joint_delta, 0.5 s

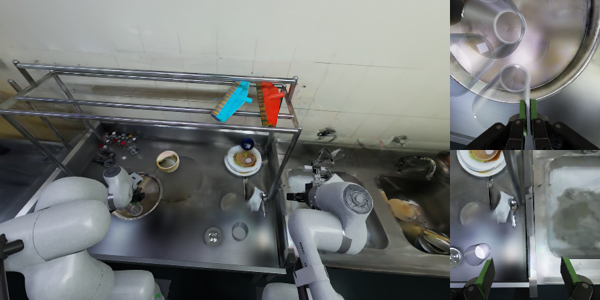R joints -2 -63 -7 -160 -3 125 -6, 348 -351 398, 48 1 -88, 1 -100 0, 87. L joints 7 0 15 -152 5 157 1, 414 471 101, 8 7 -99, 30 -95 -4, 7. Camera -40 -49 1096, 67 3 -74, 6 -100 2

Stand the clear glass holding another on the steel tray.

R500500500500500500500501 L498527499511462521531493
